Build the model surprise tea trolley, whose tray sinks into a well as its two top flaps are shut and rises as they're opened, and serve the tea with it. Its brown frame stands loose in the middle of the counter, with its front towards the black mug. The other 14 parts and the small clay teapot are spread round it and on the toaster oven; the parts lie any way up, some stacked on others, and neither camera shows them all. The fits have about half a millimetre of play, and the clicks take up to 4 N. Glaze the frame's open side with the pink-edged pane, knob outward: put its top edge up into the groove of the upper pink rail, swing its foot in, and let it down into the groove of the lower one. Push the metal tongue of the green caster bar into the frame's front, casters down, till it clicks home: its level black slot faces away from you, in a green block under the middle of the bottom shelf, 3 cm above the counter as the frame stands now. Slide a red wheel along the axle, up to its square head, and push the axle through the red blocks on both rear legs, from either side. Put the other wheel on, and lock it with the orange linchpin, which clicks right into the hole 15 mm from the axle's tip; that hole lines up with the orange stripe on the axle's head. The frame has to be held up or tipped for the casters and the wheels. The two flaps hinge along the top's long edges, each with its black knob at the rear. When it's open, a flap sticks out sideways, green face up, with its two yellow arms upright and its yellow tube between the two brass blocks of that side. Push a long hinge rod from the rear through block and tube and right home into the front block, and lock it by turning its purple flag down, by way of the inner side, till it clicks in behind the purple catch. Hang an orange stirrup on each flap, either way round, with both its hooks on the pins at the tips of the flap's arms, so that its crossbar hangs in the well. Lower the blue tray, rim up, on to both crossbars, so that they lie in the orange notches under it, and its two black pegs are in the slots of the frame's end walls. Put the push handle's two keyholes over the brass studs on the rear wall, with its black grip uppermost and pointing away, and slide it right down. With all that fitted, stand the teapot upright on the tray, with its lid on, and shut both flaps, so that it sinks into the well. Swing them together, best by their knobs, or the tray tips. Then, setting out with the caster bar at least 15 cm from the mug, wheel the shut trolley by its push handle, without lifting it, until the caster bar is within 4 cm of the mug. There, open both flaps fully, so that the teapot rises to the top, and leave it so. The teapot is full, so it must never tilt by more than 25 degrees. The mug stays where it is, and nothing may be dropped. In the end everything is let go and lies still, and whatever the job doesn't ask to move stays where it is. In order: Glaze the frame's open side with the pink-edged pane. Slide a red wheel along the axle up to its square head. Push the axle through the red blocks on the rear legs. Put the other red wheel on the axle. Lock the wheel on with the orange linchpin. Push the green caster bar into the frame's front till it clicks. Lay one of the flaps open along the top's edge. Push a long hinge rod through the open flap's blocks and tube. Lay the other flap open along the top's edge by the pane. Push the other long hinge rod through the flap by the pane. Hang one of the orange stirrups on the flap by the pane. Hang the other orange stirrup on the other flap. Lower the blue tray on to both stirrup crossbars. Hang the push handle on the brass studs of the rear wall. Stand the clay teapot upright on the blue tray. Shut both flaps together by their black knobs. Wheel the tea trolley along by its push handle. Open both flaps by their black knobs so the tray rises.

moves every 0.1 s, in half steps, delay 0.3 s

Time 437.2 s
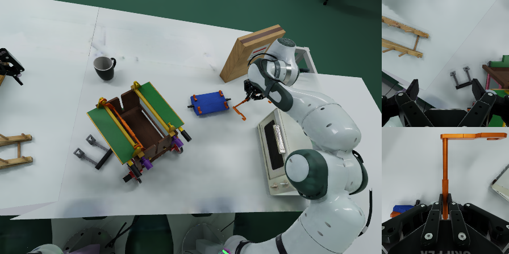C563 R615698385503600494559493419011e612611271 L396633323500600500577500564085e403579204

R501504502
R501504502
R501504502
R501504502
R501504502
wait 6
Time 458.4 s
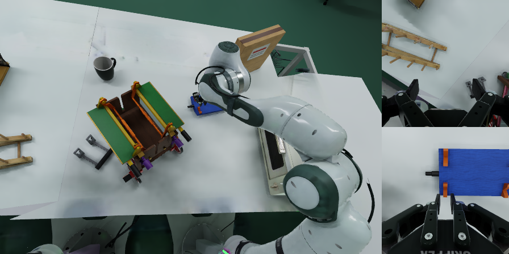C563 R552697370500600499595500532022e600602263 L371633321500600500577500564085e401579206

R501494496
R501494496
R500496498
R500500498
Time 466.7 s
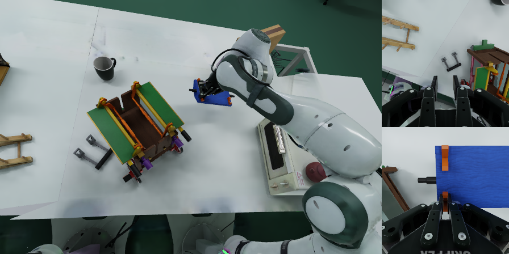C563 R545673364471596500595529515010e603593252 L388611323528596500578477558028e401579215

R481446485499514529490 L576464518496506472500
R490456491499510520490 L556474513497502479500
R490454489499510520490 L560476516495502478500
R487450487499512522490 L570478517496500474500
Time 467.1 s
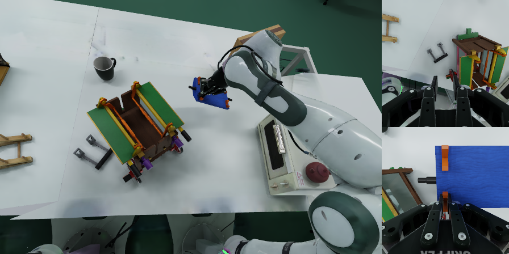C563 R542666361457590501590543508010e604590246 L400606327542591498577466554028e401581221

R483444484497512528490 L584474518495500470500
R491454486497510520490 L565482513495500478500
R492452484497510520490 L571484513495500478500
R488448481494510523490 L579484513493500476500
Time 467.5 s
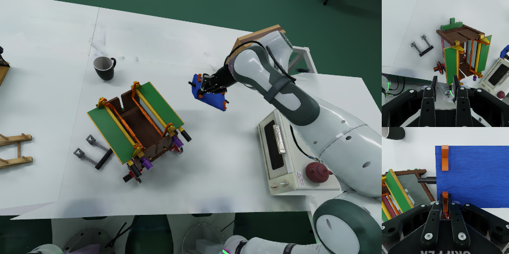C563 R539659359446584502584554502010e603588242 L410602330554584497573455551028e401581224

R483440477494510527490 L593482516494500472500
R490454481495506521490 L571488513495500478500
R490452481495506521490 L572494515495500476500
R486448480494508525490 L580494517496498474500
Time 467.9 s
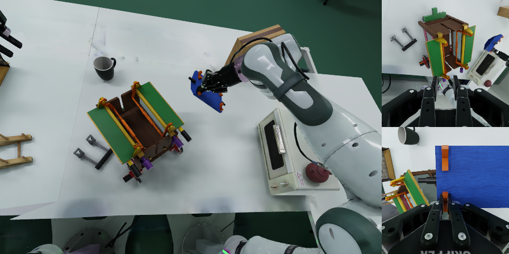C563 R537653358438578504578563497010e603586238 L419600332562578496569447549028e401582226

R484440480491510529490 L592492520497498470500
R490452483495506521490 L574498518497496477500
R490450481493506521490 L576500516495496476500
R486444480493506523490 L582498517496496472500
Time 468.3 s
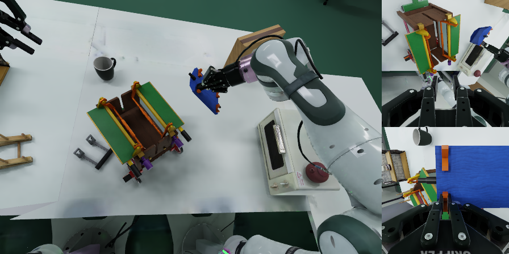C563 R535645355427568505567573490010e601585234 L432597335573568493563438547028e402582228

R485436478491508529490 L594498520497496469500
R492448484493506521490 L574502516497496477500
R492448482493506523490 L576504516497498477500
R490444481492506525490 L580504517498498473500
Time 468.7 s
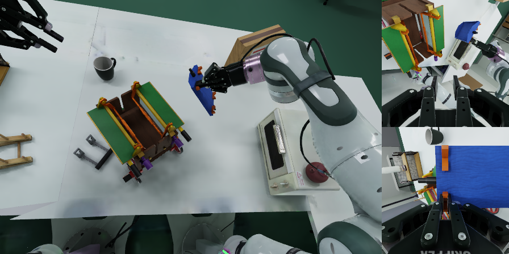C563 R532638353420560505559580486010e600584231 L442596337580560492556431545028e403582228

R487436478489506528490 L590502519501498469500
R494448482493506521490 L570508517500498475500
R494446482491506522490 L572510515502498476500
R492440480490506524490 L578510518502498474500
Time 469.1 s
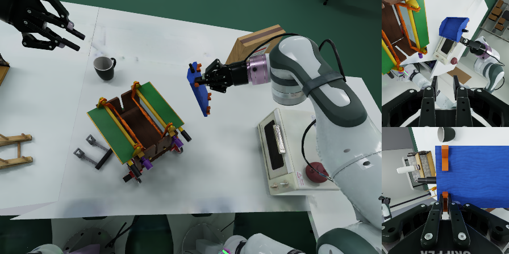C563 R529630350412548505546587480010e599583228 L455595340588547492545423545028e405582229

R489432477487506530490 L590510519503498470500
R494446482489504522490 L572512515501498478500
R492444482487504522490 L574514516501498478500
R489438479484504525490 L576514518502498476500
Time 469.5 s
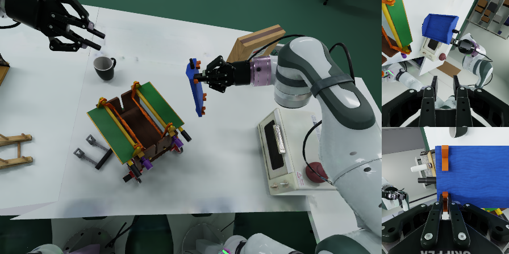C563 R527623348407537506534591476010e597582225 L467595343593535491535417543028e406583230

R487428476482504531490 L588514521503498472500
R492442482484504523490 L570516517501498478500
R491442479484504523490 L574520518501498478500
R487436476482502524490 L576520518502498476500
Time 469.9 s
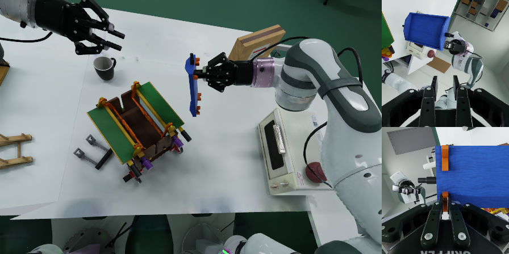C563 R525617346404527506524593473010e595582223 L476595345597524491526413542028e408583232

R485430476479502528490 L582520519502496476500
R489440479482500523490 L568520516501496480500
R494458484487500513490 L560526514500496484500
R498474489490500508490 L551526512499496485500
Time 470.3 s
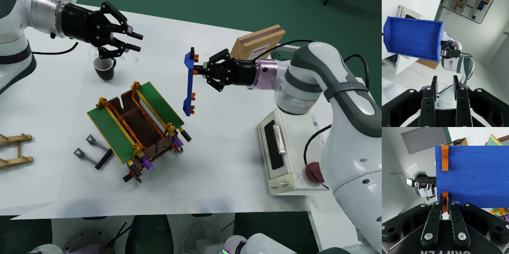C563 R523609343401515507512594468010e594582220 L488596347599512490515410540028e410585235

R499480494491498504490 L543526510499496487500
R499482494491498504490 L539526509501496488500
R499482496491498504490 L534524506500496490500
R501482496491498504490 L530522505500496492500
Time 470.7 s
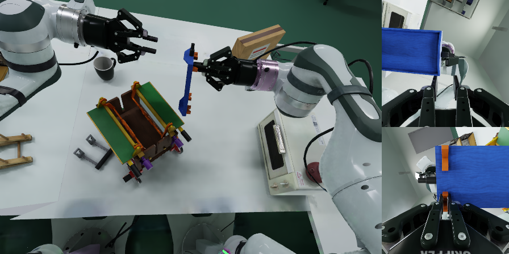C563 R522605342401509508506593465010e592582218 L497599350600501490505408539028e412586238

R500484498493498503490 L526520504499496494500
R500488500 L526518504
R498492501 L524518504499496496500
R498494501 L526518504
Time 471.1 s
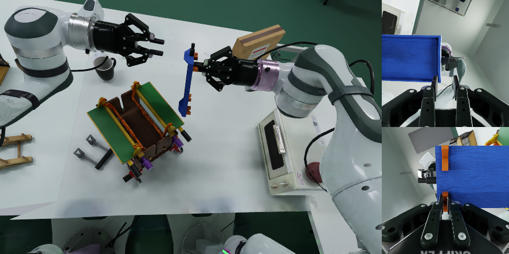C563 R522604341401508507505592462010e592581218 L501601351599496490500407538028e414587240

L520518503
L516516502
L510514502
L508512502
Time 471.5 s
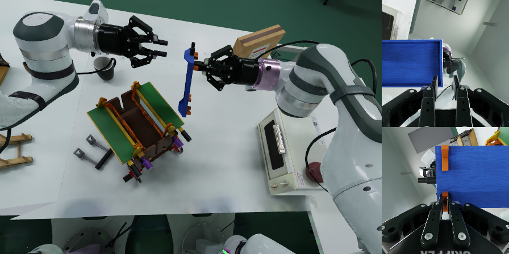C563 R522602341401508506505592461010e592581217 L504602351599494490498407537028e414588241

L508510502
L506510499
L505508497
L501504496
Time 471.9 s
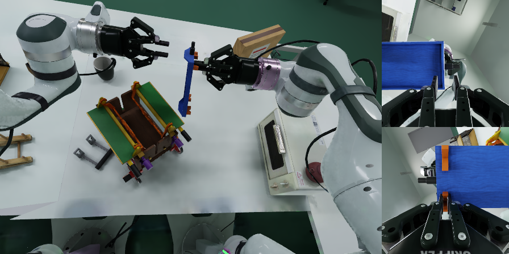C563 R522602341401508506505592461010e592581218 L504602352599494491498407537028e415588241

hold
L497498497
L497496497
L497496497
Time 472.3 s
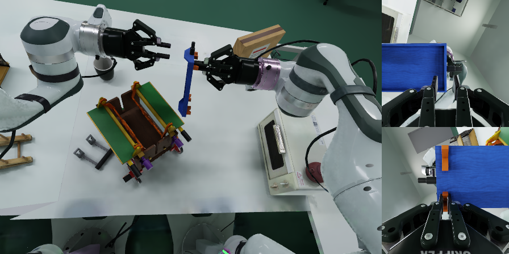C563 R522602341400508506504592461010e593581218 L505604352599494492498408538028e415588241

L497496497
L499498498
hold
hold
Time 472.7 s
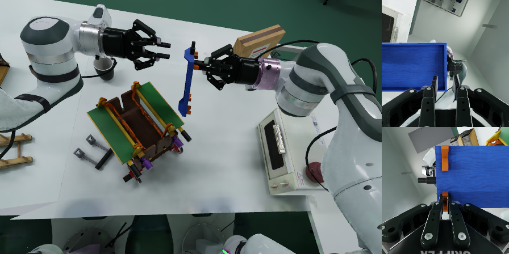C563 R522602341400507506504592461010e593581218 L505603352599494492498408538028e415588241

hold
hold
L521498499
L540496497499500498500
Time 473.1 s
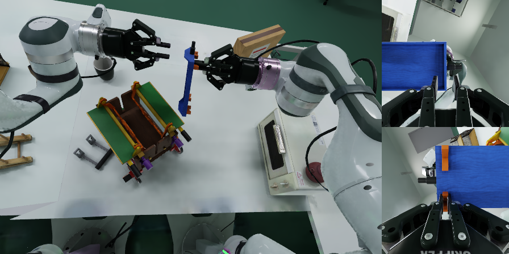C563 R522602341400507506504592461010e593581218 L505603351600494492498408538028e415588240

L552494496
L554492496498498500500
L541494500
L533494502
L526492502
L524492504
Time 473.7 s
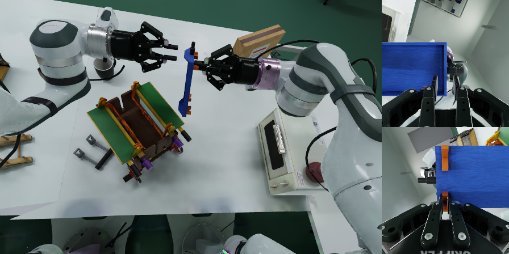C563 R522603341400508506505592461010e593581218 L511603350600494493497408539028e416588240

L526492504
L528490505
L528490505
L525490506
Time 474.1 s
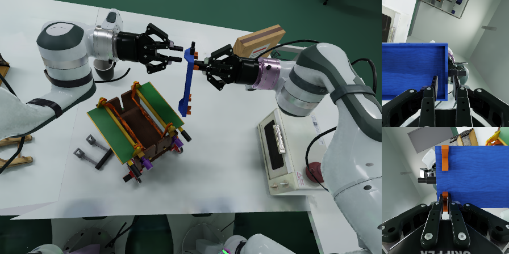C563 R522603341400508506505592461010e593581218 L515603350600494494497408539028e417587240

L521492507
L515492508
L510494509
L510494511
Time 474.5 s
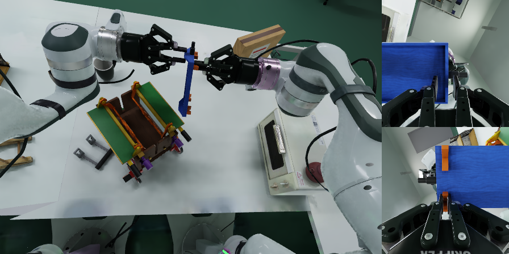C563 R522603341400508506505592461010e593581218 L517603349600494494497408539028e418587240

L510494511
L510494511
L508494510
L506498510
L504500509
L501500506
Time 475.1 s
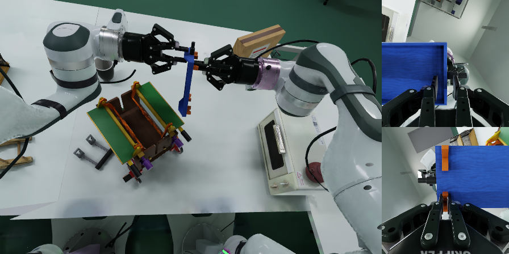C563 R522603341400508506505592461010e593581218 L518602349600494494497408538028e418588240

hold
hold
hold
L499500496
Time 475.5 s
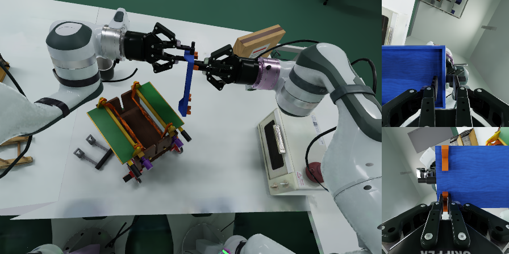C563 R522603341400508506505592461010e593581218 L519602351600494494497408539028e418588241

L499500496
L499500496
L499500496
L499500496
L499500496
L499500496500500500472
L499500496500500500472
L499500496500500500473
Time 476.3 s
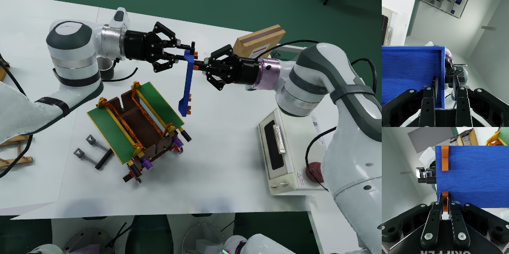C563 R522603341400508506505592461010e593581218 L519602351600494494497408539028e418589241

L499500496500500500490
L497498497502500500495
L497498497502500500495
L497498497502500500495
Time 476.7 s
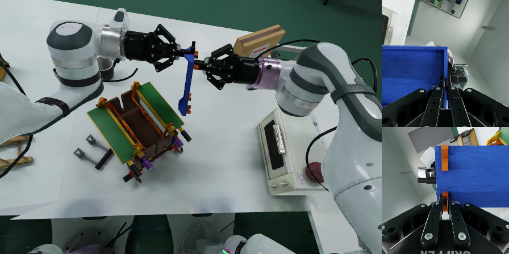C563 R522602341400508506505592461010e593581218 L519602351600494493497408539006e418589241

L497498497
L497498497
L497498497
L497498497
L497498497
L499498498
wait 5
R502504500
R502504500
R502504500
hold
hold
hold
R502502500500502500516
R502502500500502500516
R502502500500502500516
R501496502502500500508
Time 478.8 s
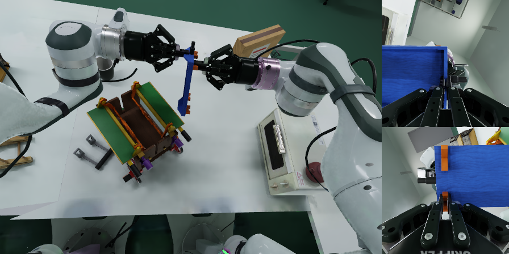C563 R522602341400508506505592461010e593581218 L519602351600494493497408538006e418588241

R501490502 L501506502
R501490502 L501506502
R501490502 L501506502
R501490502 L501506502
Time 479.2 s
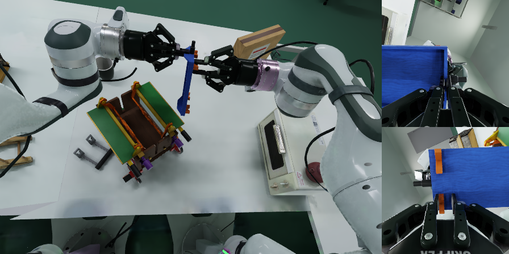C563 R522604341400508506505592460026e593581218 L518601350600494493497407538006e418588241

R500490502 L501506502
R498490501 L501506502
R498492500 L501506502
R527492498 L501504502
R548492497 L501504504
R563494492 L501502504
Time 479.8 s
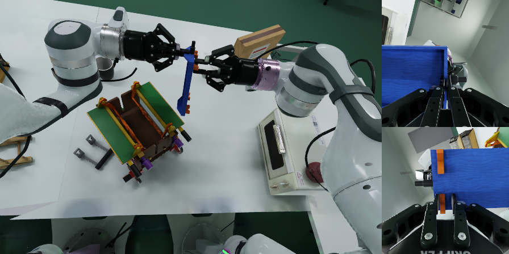C563 R522603341400508506505592461026e593581218 L519601350600494493497407538006e418588241

R552496490
R542500487
R534502486
R530502485
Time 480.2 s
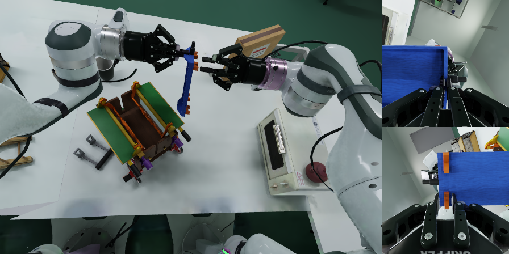C563 R530601342401507508503592462026e594581218 L519602350600494493497408538006e418588241

R528502484
R526502484
R522502485
R520502484
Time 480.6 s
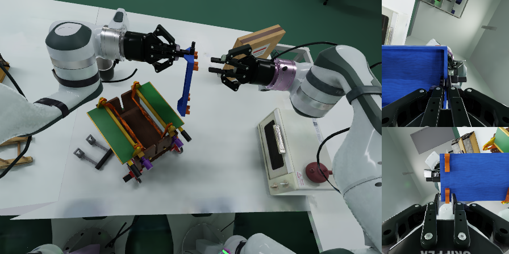C563 R534601342400506508503592462026e595581218 L519602350600494493497408539006e418588241

R520502484
R520504486
R513504487
R507504487
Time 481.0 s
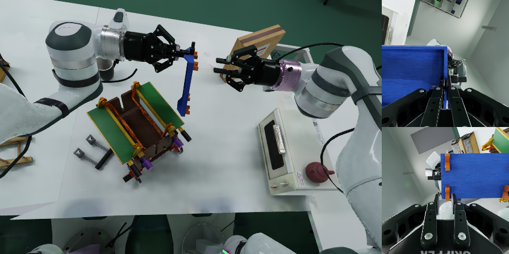C563 R538601342400506508503592462026e595581218 L519602350600494493497408539006e418588241

R503504486
R501504486
R503504488
R502502492
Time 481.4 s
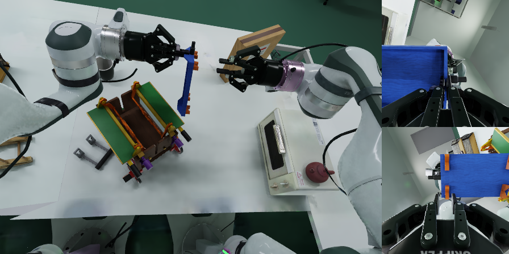C563 R539601341400507507503592462026e595581218 L519602350600494493497408538006e418588241

R501502496
hold
hold
hold
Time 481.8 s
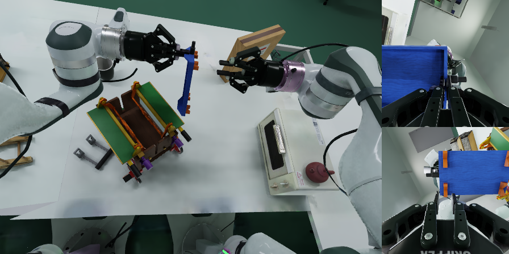C563 R539601340400507506504592462026e595581218 L519602350600494493497408538006e418588241

L495482488510500511495
L489466477521500524495
L479462458531502534495
L472462446535502541495
L465470438536500546495
L464482434536500546495
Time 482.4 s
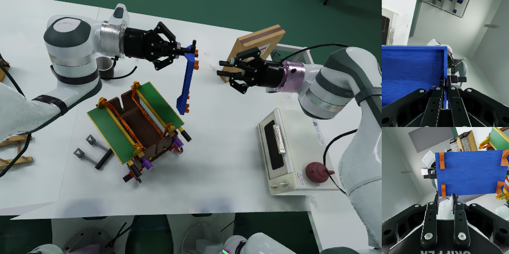C563 R539601340400507506505592462026e595581218 L519600349600498492501406534006e418588240

L463494432536502546495
L463504432536504546495
L462516433534506545495
L460524433534506545495
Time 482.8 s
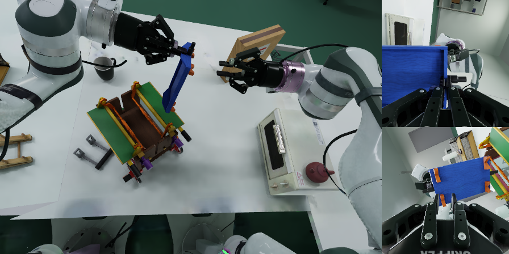C563 R539601340400508506505592462026e595581218 L514593340597522490524404514006e416584232

L460532433534508545495
L461538431533512545495
L463544432533514545495
L463550432533518545495
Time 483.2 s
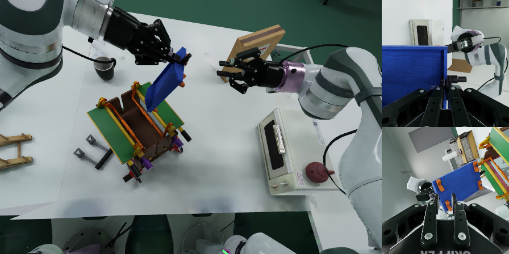C563 R539601340400508506505592462026e595581218 L510594332591541491541409499006e414582225

L464556434532522547495
L464560436532524547495
L465564440530528546495
L466568445530528546495
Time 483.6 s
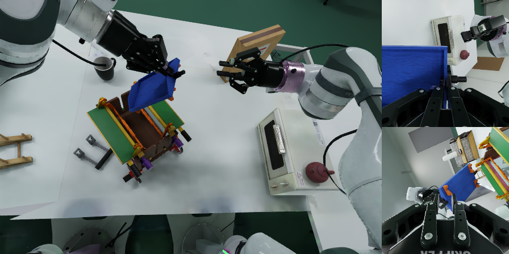C563 R539601340400508506505592462026e595581218 L506599324577563493561423482006e413580218

L466572451528530546495
L470574454526532545495
L471576458524534547495
L472576462524534547495
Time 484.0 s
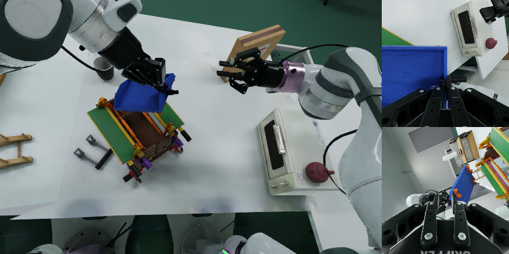C563 R539601340400508506505592462026e595581218 L503607317561579494573441466006e413579215

L472576469522536546495
L473578473520538546495
L476578480518540547495
L479580485516540547495
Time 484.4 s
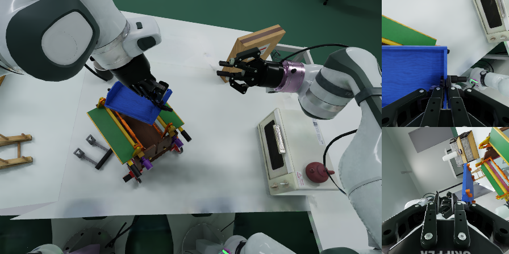C563 R539601340400508506505592462026e595581218 L500617312542591495578462450006e414579214

L481580491514540546495
L483576494512540544495
L486556497509532533495
L486546499507526524495
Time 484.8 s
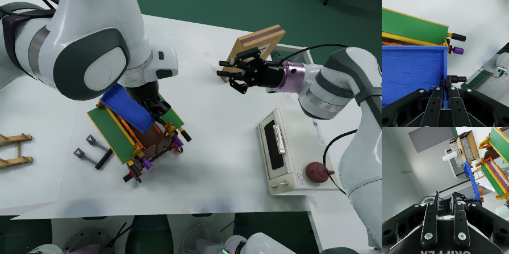C563 R539601340400508506505592462026e595581218 L499627310523597496576480438006e416580215

L485538501504520517495
L484534500505516514495
L484532498504514511495
L486530497504514509495
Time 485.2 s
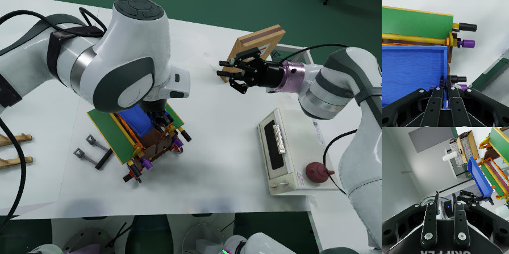C563 R539601340400508506505592462026e595581218 L499636309508600497570492429006e419581218

L488526497506514510495
L490526500506512508495
L491526502508512508495
L491526502508512508495
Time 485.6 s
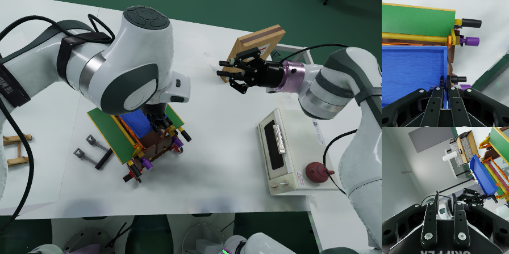C563 R539601340400507506505592461026e595581218 L498640309505600495569493428006e419581219

L493520503509512506495
L493514503507512504495
L493508504507512504495
L493506504507510504495
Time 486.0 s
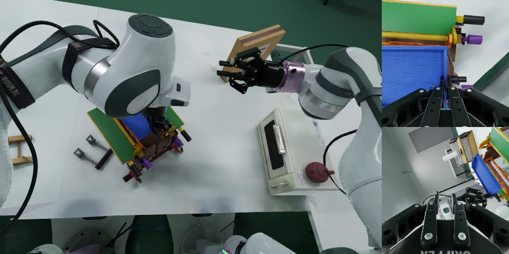C563 R539601340400507506504592461026e595581218 L498643309503600495568494427006e420581219

L493504504507510504495
L493504504507510504495
L493504503507508504495
L494502501506506501495
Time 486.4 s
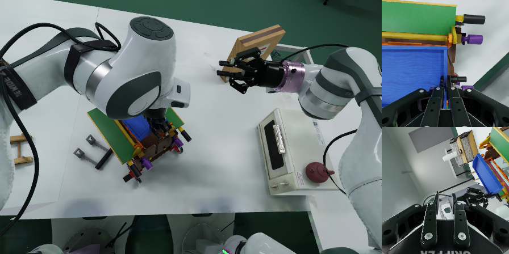C563 R539601340400507506504592461026e595581218 L498644309502600496567495426006e420581219

L492500498
L492498498
L492496498
L495496497
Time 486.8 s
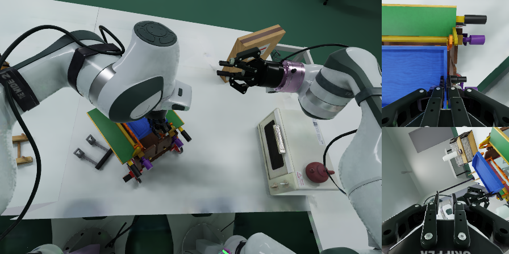C563 R539601340400507506504592461026e595581218 L498645310501600498564498423006e420581219

hold
hold
hold
L504502501
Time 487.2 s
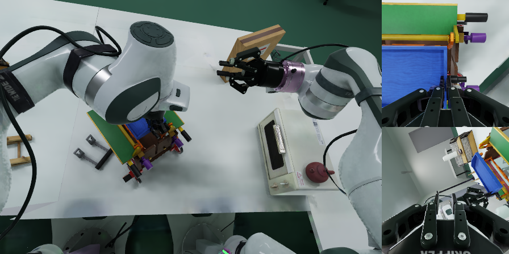C563 R539601340400507506504592461026e595581218 L496644309501600499564499423006e419581218

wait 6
L503508503
L503516503
L501528502500500502495
L501536502
L500544502
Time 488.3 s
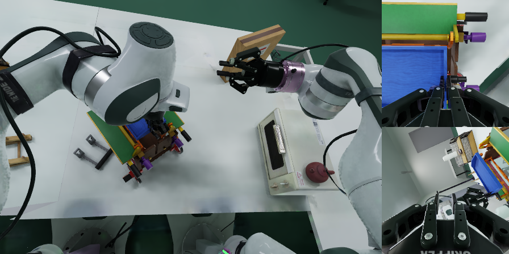C563 R539601340400507506504592461026e595581218 L496645309501600499564499423006e419581217

L500548502
L498548501
L498548501
L498544500
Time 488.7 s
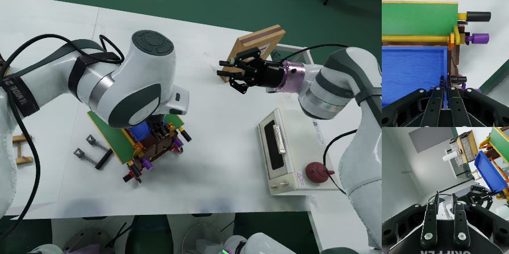C563 R539601340400507506504592461026e595581218 L497650309501600499564498423006e419581218

L498540500
L498536500
L498532501
L498522501
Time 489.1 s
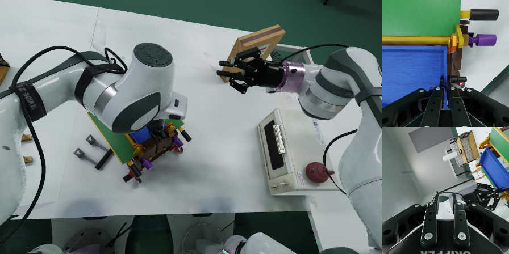C563 R539601340400507506504592461026e595581218 L497657310501600499564498423006e419581218

L498520501
L498518501
L498518501
L498518501
